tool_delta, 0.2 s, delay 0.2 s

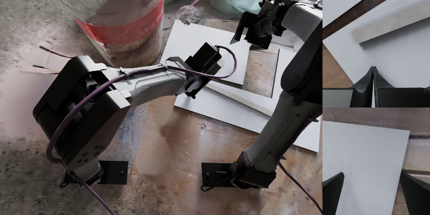R 331 564 457, -10 86 50, 96 22 -19, 87. L 106 564 248, 37 86 34, 66 2 -75, 0. Camera 591, -2 95 30, 100 2 0

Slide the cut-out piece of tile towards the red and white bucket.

R484457511513495503500 L494504504498498500500
